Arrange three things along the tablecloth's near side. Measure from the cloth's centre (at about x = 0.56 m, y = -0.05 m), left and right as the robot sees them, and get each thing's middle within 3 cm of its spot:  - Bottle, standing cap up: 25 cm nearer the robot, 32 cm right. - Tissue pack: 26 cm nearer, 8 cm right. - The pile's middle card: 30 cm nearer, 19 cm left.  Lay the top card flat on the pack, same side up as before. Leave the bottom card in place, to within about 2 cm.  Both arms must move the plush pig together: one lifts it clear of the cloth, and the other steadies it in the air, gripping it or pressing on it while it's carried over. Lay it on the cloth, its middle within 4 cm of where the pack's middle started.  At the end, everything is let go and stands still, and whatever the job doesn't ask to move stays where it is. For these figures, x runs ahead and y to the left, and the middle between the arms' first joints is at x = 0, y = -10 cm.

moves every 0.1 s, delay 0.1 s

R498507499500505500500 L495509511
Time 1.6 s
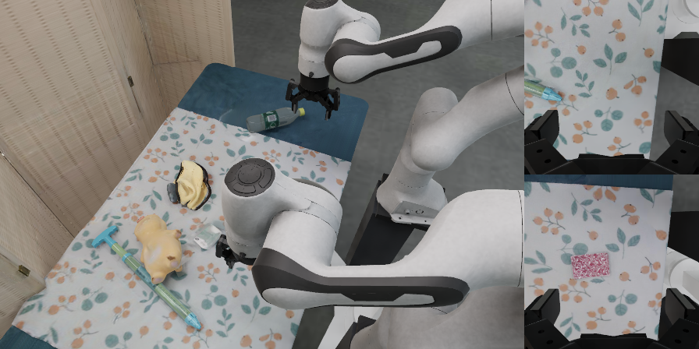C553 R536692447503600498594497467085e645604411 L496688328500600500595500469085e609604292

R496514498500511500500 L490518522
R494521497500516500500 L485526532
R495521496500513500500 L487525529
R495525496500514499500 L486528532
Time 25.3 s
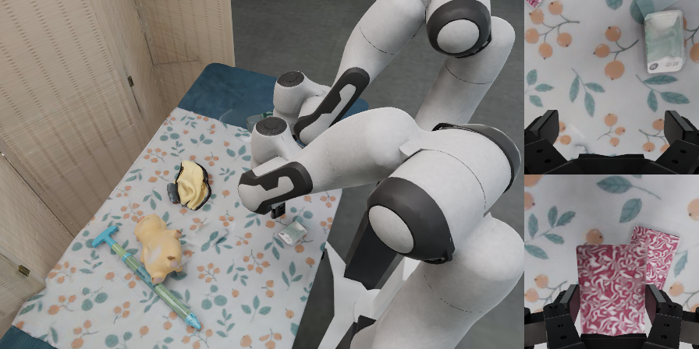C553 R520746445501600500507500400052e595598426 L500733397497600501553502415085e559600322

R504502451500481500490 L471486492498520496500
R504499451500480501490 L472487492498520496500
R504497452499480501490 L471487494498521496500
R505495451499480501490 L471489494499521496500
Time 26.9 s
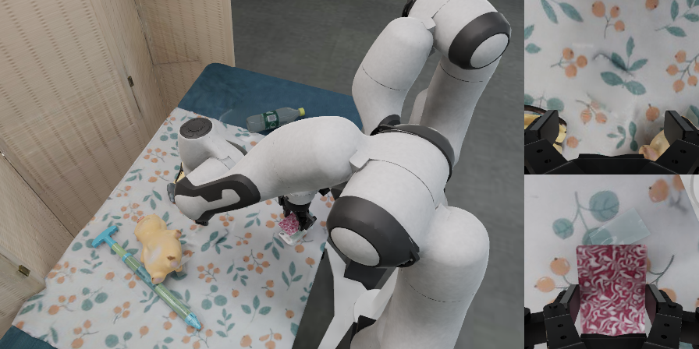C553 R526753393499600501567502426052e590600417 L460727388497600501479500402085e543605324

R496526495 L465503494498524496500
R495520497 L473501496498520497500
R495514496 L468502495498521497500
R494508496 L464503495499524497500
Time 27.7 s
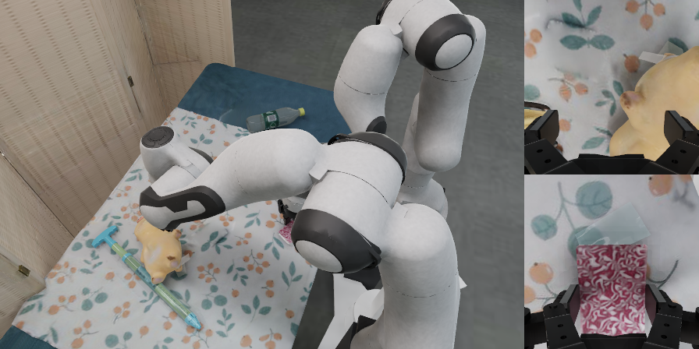C553 R526759393500600500567500425052e580603420 L441730384497600500445498417085e531613325

R495500499 L471501498500520496500
R495500499 L473501499500519496500
R495500499 L473500499500519496500
R495500499 L481499500500515496500
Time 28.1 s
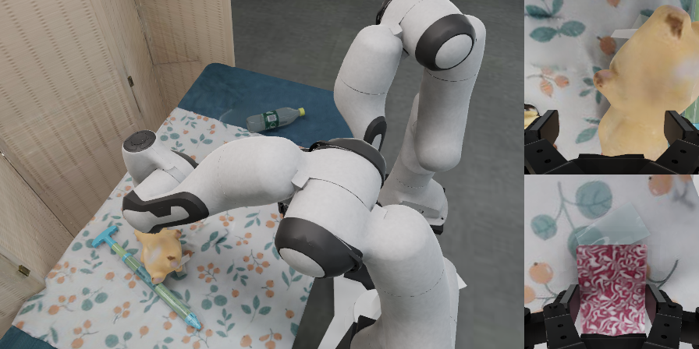C553 R525759393500600500567500425052e580603420 L432731382497600499432498427085e525617325

R496500499 L484499500500513496500
R498500499 L487498501500513496500
L488497501500512496500
L489497501500511496500e485511489
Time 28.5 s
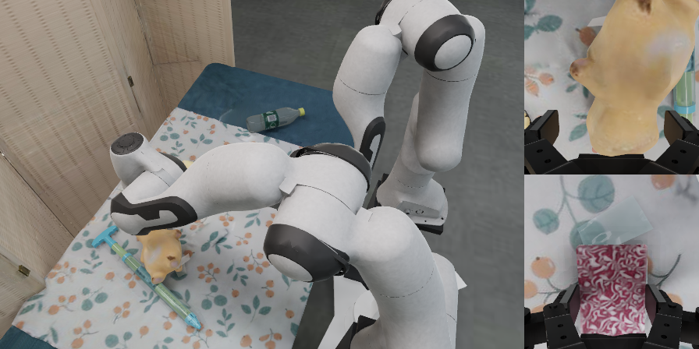C553 R524759392499600500566500425052e580603420 L427732381497600499425497434085e521620325

L491497500501510497500e485510488
L491497500501509496500
L492497499501509496500
L492496500501509496500
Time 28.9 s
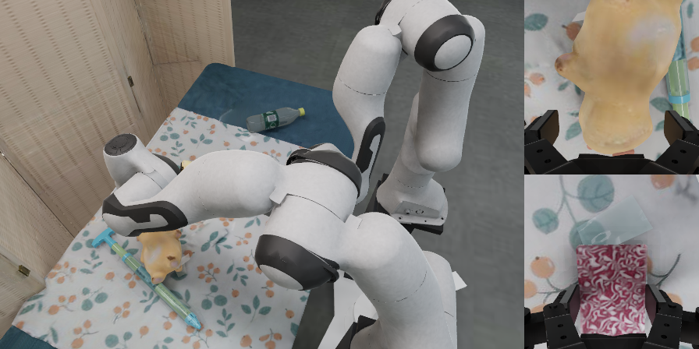C553 R524759392499600500566500425052e579603420 L423733380497600499421497439085e518622323

L495496501500507496500
L499495502500506496500e491506489
L501495502500505497500e492504489
L502495502501504497500
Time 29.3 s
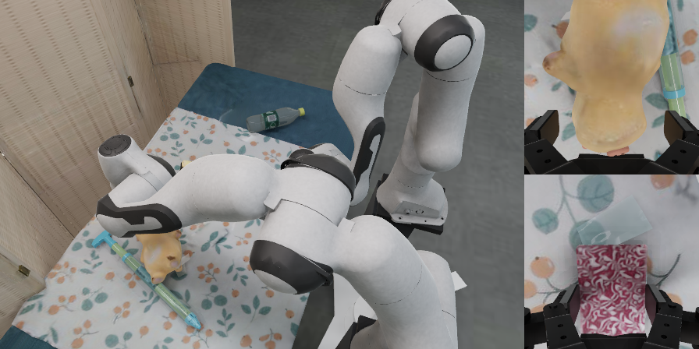C553 R524759392500600500566500425052e579603420 L421733380497600499418497443085e517624322

L503495501501502497500
L503495501501501497500
L504494501501501497500
L504494501500501497500
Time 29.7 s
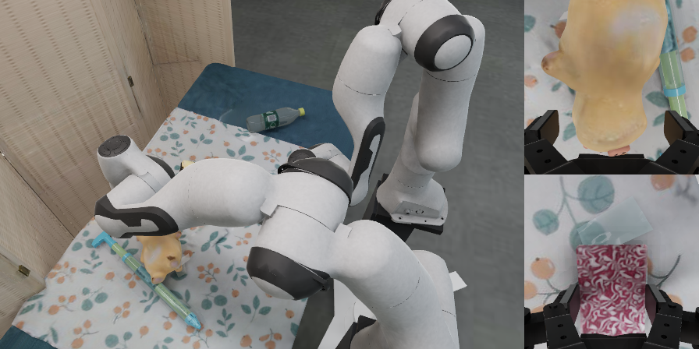C553 R525759392500600500566500425052e579603420 L421733380497600499417497444085e516624321

L503494501500501497500
L503494501500501497500
L504494501500501497500
L504495501500501497500
L504495501500501497500
L504495501500501497500
R500500500500500500514 L504495501500501497500
R500500500500500500514 L504495501500501497500
R500500500500500500514 L503495501501501497500
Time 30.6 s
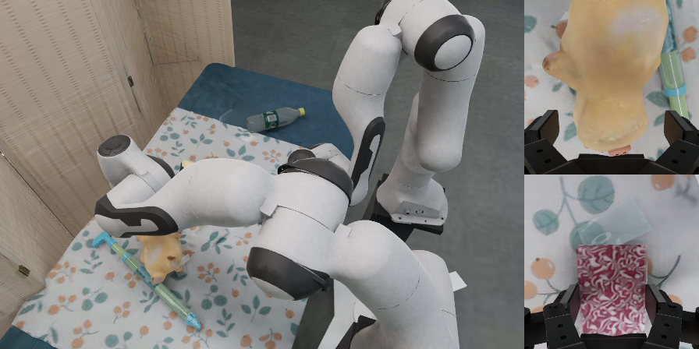C553 R525759392500600500567500425060e579603419 L422733380498600499417498444085e516624321

R500500500500500500505 L501496500
L500498500
hold
hold
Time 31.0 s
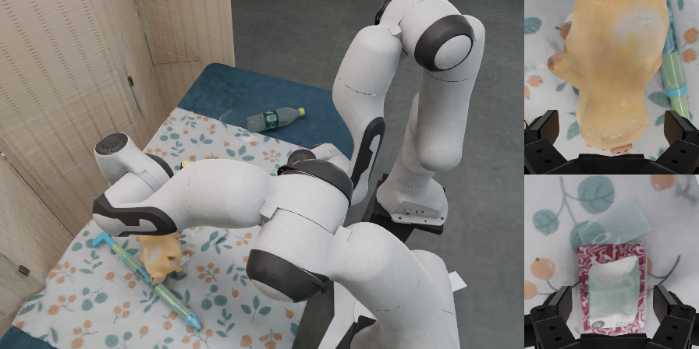C553 R525759392500600500567500425065e579603419 L422732380499600500417499444085e515624320

hold
hold
hold
hold
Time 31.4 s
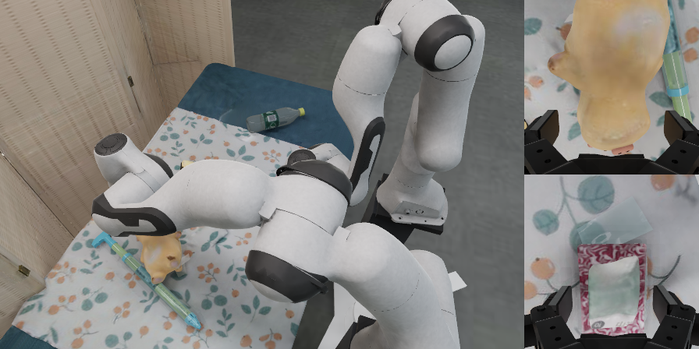C553 R525759392500600500567500425065e580603419 L422732380500600500417500445085e515625320

R498485500
R496470500
R494456501
R494460505501497502500
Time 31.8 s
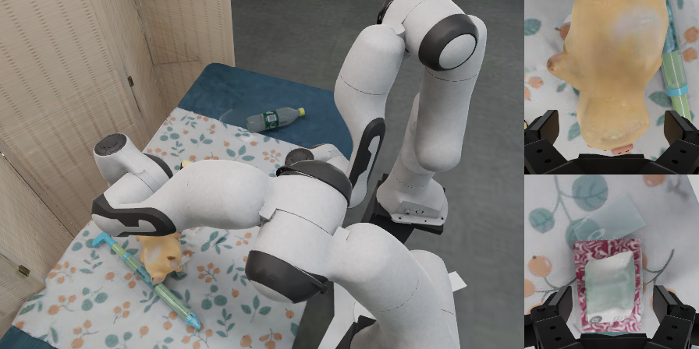C553 R524756390502600498564497423065e583602418 L422732380500600500417500445085e515625320

R483464509498496507500 Le496502492
R473472511493496511500 Le495503490
R472480512492496511500
R464484511490495513500 L498501497
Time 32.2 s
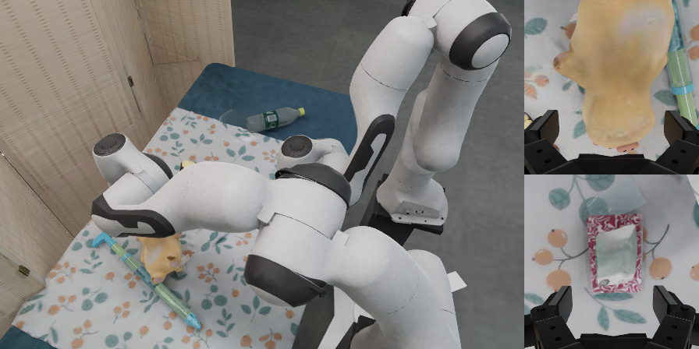C553 R518746390496600492565497424065e592599416 L423731381502600502416502446085e515625318

R457486510490495515500 L498502497498498501500
R455488509490495515500 L498502498497499502500
R451489509490496516500 L498513499497499502500e492508494
R449491508489496516500 L498523499497499502500e488513494
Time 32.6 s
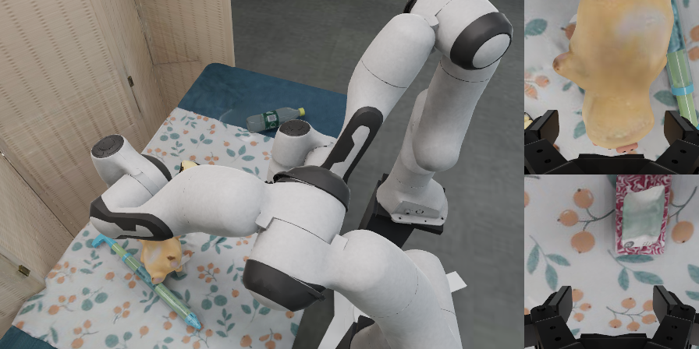C553 R506741391484597480567496426065e591599417 L422732381502600502416502446085e513626317

R450493507490496515500 L498530499498498501500
R448494508490496515500 L497536499
R446494508490496515500 L495537500499498502500
R448495509490496515500 L494535503500498504500
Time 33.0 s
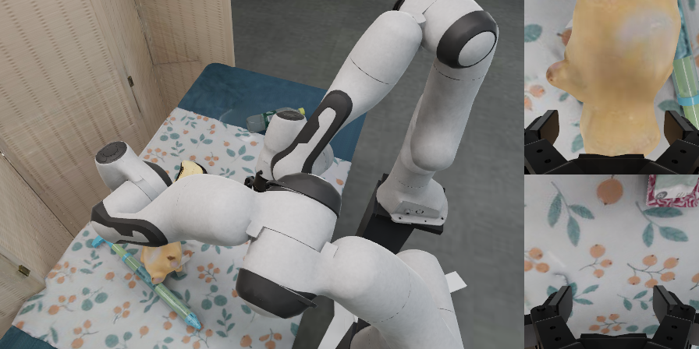C553 R493738391472590467569495428065e585601420 L424740380504600500416503446085e510629316

R447495509490496515500 L493535504500499504500
R447494509489496515500 L493536503500499504500e486520498
R450494507489497514500 L492534502499499505500e487520498
R449493507489497514500 L493526502499498504500
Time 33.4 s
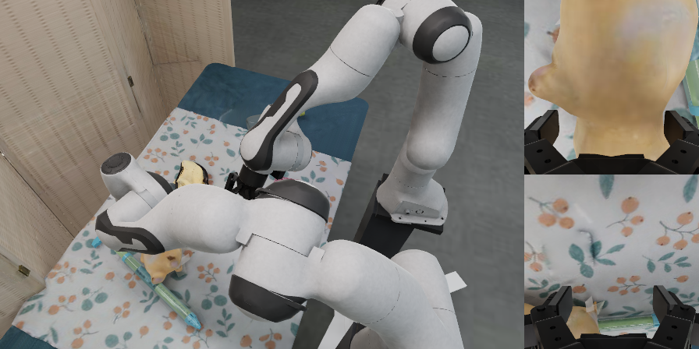C553 R479735391461581456571496430065e578604426 L423748380503600500415503447085e507634316

R448493507489497515500 L496520502500498503500
R451493507489497514500 L498515501500498503500
R450493507489497515500 L499512501500498503500
R450493508489497514500 L500510501500498503500
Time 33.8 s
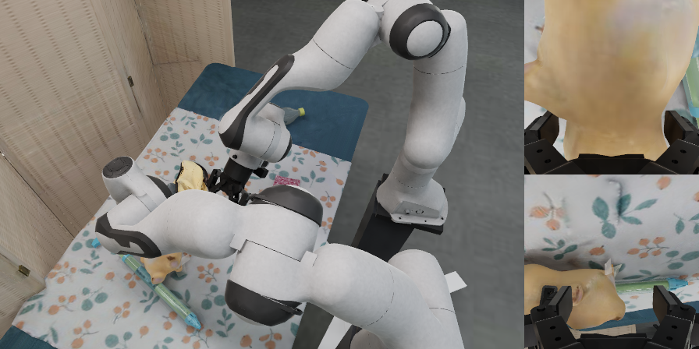C553 R465731391453569445573496432065e571608433 L422751380503600500415502447085e506636315

R453494508490497514500 L500509501500498503500
R464497509493498511500 L500509501500498503500e495506493
R469499509495499510500 L500508501500498503500e495506492
R474499508496499508500e486514513 L500508501500498502500
